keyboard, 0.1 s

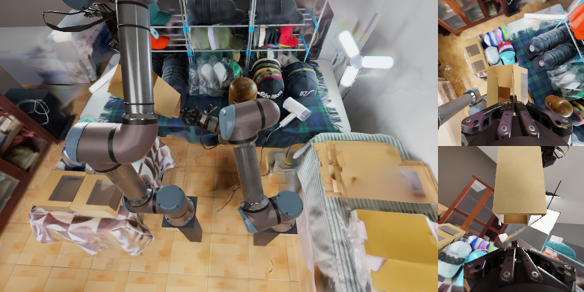R -230 818 727, -93 -15 34, 37 -48 80, 1. L -336 481 700, -1 100 0, 43 1 90, 3. Camera 1073, -2 85 53, 100 3 0

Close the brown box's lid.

R> a2 f1 s5 k1 x1 L> x3
